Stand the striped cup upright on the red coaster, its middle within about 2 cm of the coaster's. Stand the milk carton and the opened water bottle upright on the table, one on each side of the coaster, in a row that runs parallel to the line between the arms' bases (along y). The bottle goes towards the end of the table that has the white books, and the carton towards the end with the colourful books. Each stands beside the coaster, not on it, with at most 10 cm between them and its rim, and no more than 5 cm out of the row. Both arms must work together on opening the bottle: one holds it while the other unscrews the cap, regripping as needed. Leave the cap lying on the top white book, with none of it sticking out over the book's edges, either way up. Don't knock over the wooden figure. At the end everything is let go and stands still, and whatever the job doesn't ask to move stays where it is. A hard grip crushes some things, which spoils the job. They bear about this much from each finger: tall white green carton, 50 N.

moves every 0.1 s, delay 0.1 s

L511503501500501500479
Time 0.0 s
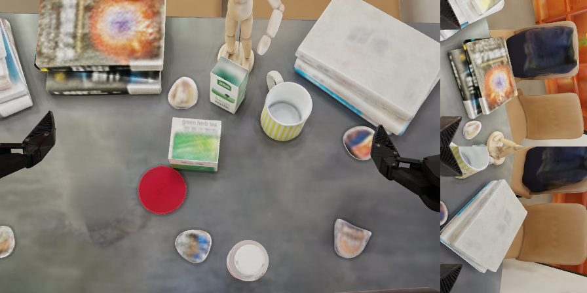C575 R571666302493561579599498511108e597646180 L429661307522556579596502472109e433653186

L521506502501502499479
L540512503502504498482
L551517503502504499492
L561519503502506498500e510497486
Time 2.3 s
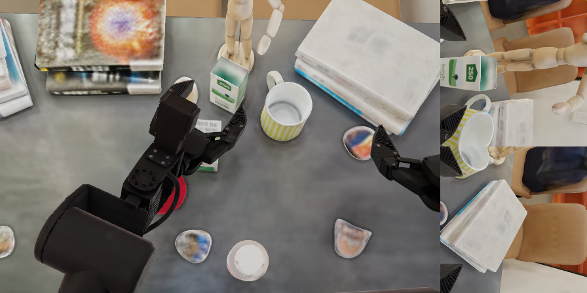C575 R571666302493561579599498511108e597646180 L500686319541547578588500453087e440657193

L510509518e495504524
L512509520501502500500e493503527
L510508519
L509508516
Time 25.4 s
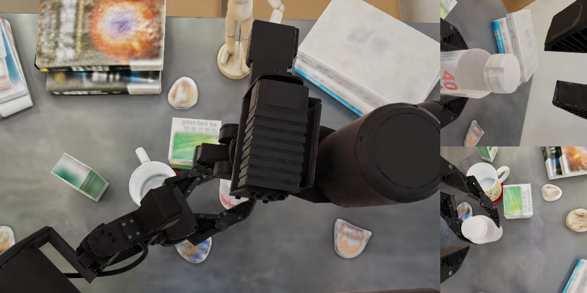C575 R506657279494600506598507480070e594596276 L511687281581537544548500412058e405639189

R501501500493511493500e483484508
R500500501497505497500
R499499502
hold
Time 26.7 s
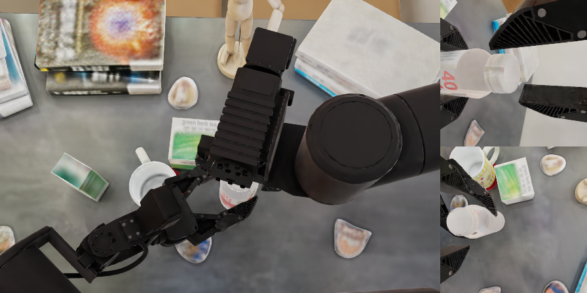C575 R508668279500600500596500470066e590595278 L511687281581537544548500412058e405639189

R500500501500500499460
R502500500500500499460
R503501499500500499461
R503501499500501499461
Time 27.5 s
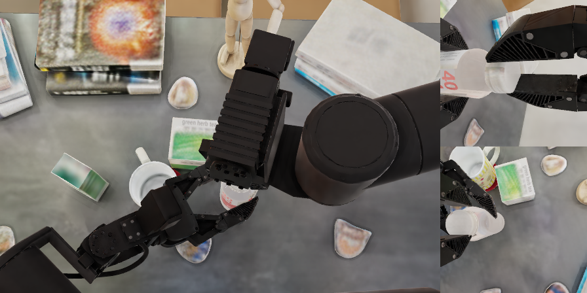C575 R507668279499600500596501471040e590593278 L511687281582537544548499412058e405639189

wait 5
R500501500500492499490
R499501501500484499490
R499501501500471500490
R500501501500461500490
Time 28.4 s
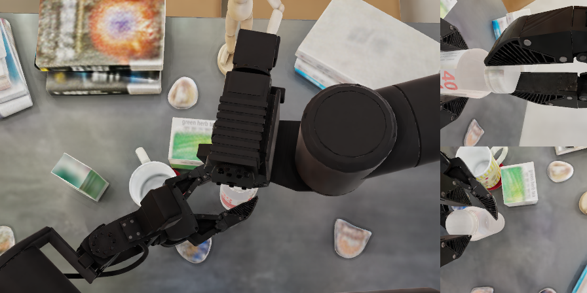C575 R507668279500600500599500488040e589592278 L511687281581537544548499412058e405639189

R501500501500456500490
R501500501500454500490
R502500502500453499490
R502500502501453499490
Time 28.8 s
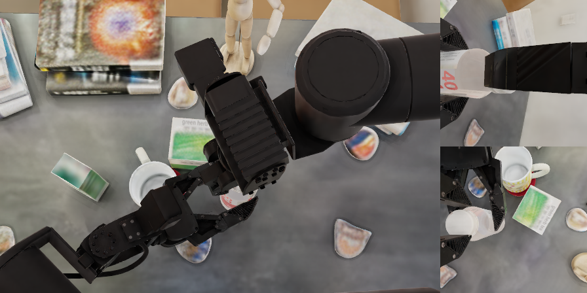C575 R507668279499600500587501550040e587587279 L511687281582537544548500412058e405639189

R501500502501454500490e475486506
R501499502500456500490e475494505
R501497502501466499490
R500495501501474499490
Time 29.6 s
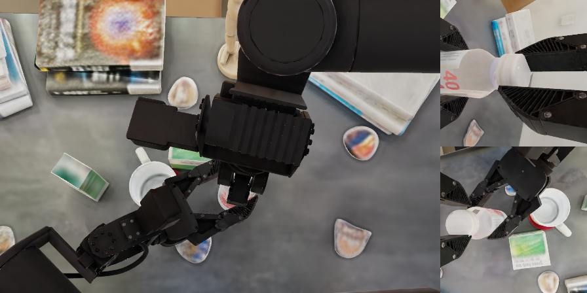C575 R507665279500600500523500597040e576583282 L511687281581537544548500412058e406639189

R500492500e499484500
R499496501
hold
R498499499
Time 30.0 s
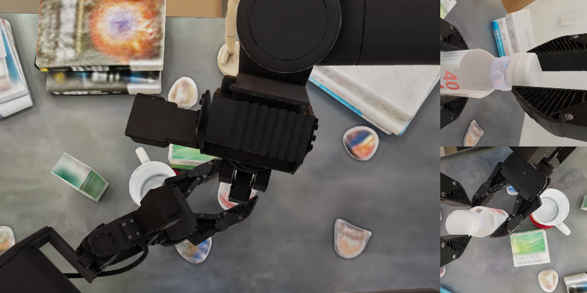C575 R508662279500600501523499597040e575579282 L511687281581537545548500412058e406639189

R498499499
R498499499
hold
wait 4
R506494503500504500490 L500501500500500500540
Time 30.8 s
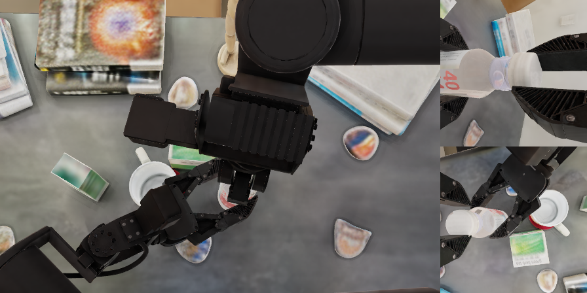C575 R507662279500600500523500597040e576578282 L511687281581537545548500412058e406639189

R512489507500509500490 L500500500500500500540
R526493517500518500490 L501500500500500500539
R536499523500524500490 L501499500500500500522
R546506532500527499490 L501498500500500500508
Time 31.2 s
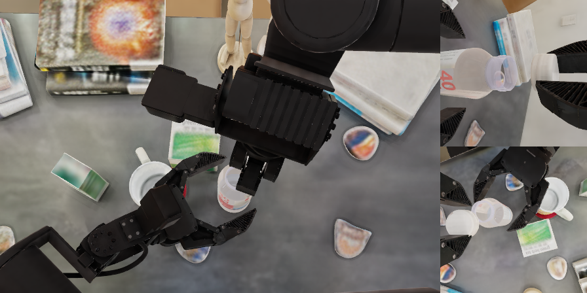C575 R513659283499600500539500592040e583575280 L511687281581538545548500412095e405639189

R548510537500526499490
R547515543500524500490 L493495496
R546518546500521500490 L485491491
R544520546499519500490 L476486486
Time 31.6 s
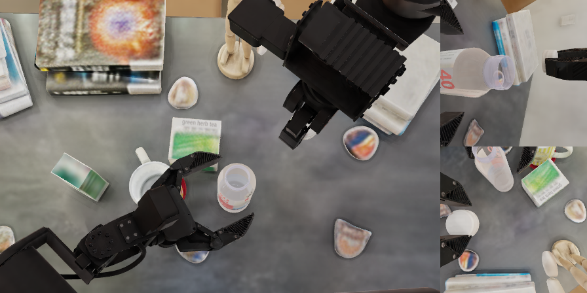C575 R532663299499600501568500573040e597577275 L509686280581537544548500412100e404637188

R542521547499517500490 L472482484
R541521547499517500490 L472477484
R541521546499517500490 L474474485
R541521547499517500490 L481475488
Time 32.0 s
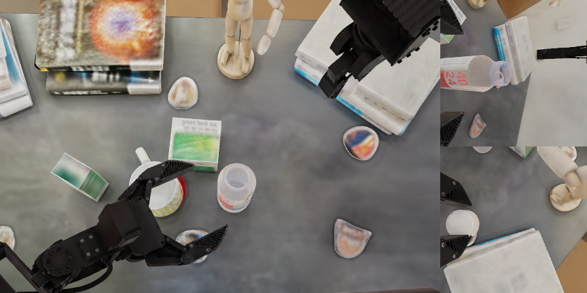C575 R549671318500600501584500555040e600583274 L499677275581537545548500412100e395625185

R539521546499516500490 L487479491
R533520539499514500490 L494489495e498489492
R527520532499512500490e476503509 L498497498e502498494
R515523518500507500490e483503506
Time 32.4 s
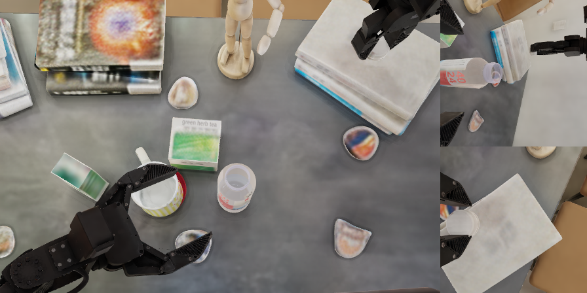C575 R564679336499600500593501536040e594587277 L494671272581538545548500412100e391616182

R510524508501503499490
R504516500
R501507498
R500501499
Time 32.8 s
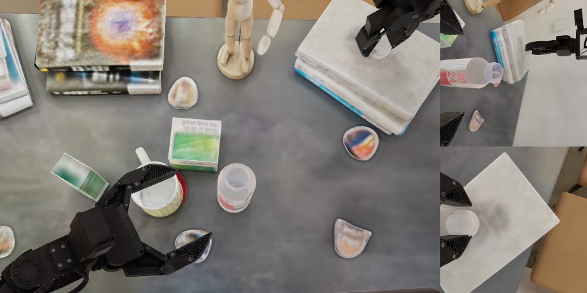C575 R567686339499600501595501532040e590589278 L494671272581538545548500412100e391616181

hold
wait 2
R501508499
R501514499
R501516498
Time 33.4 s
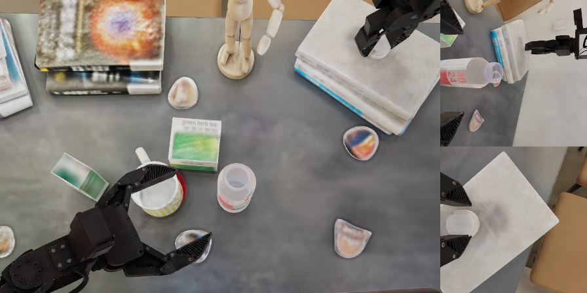C575 R567687340499600501595501532040e590590278 L494671272581538544548500412100e391616181

R500514499
R500511499
R500509499
R500505499499500499531e496498502
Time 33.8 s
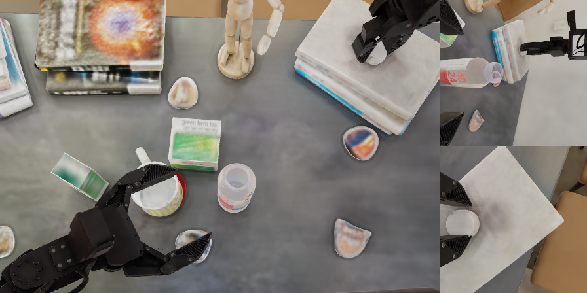C575 R567692339499600501595501532040e589592278 L494671272581538544548500412100e391616181

R500502499500500499531e496496502
R500501500500500499528
R502499501500500500512
hold
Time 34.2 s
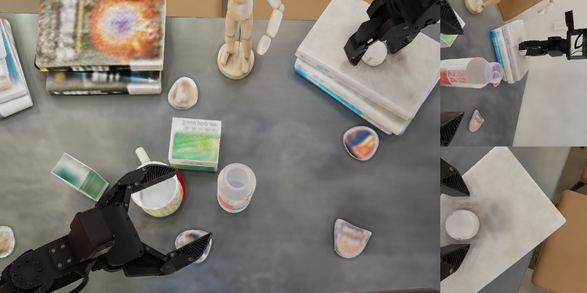C575 R567693339500600500595500532068e588591279 L494671272581538544548500412100e391616181

hold
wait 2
R501492500
R501484500
R500473501
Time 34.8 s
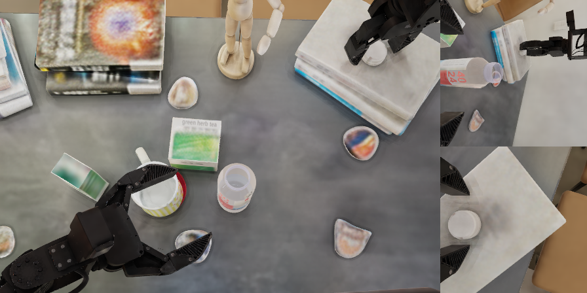C575 R568691339500600500595501532069e588590279 L494671272581538544548500412100e391616181

R499466501
R499470502
R500477503
R500488501
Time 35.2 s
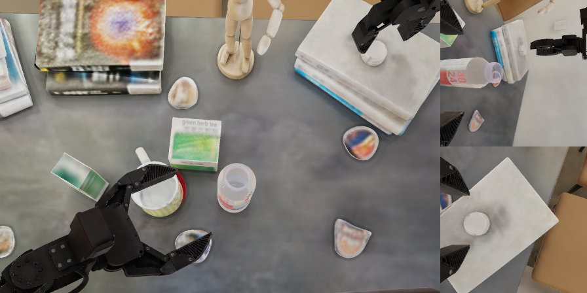C575 R567680339500600500595501532069e591585278 L494671272581538544548500412100e391616181

R500495501
hold
hold
hold
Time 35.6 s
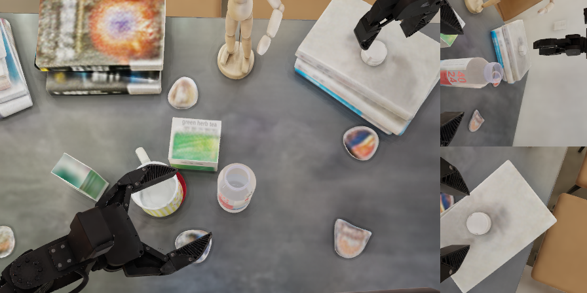C575 R568678339500600500595500532069e591584278 L494671272581538544548500412100e391616181

hold
hold
hold
hold
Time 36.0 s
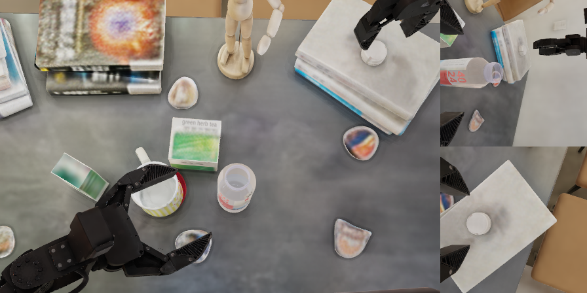C575 R568678339499600500595500532069e591584278 L494671272581538544548500412100e391616181

hold
hold
hold
hold
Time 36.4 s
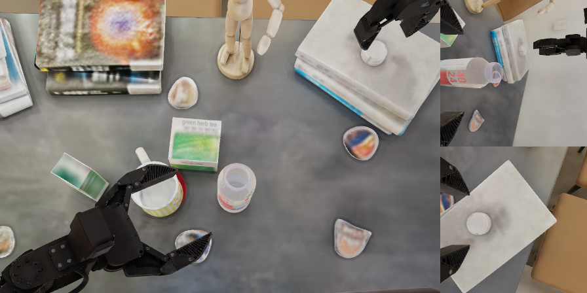C575 R567678339499600500595501532069e591584278 L494671272581538544548500412100e391616181

hold
hold
hold
hold
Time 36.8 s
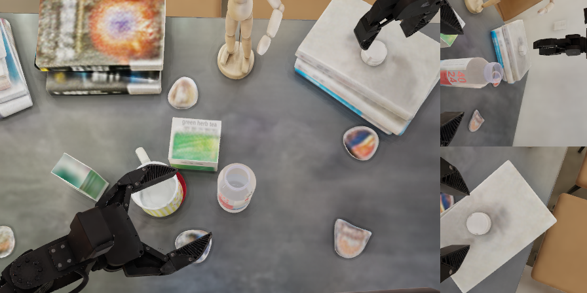C575 R567678339499600500595501532069e591584278 L494671272581538544548500412100e391616181

done
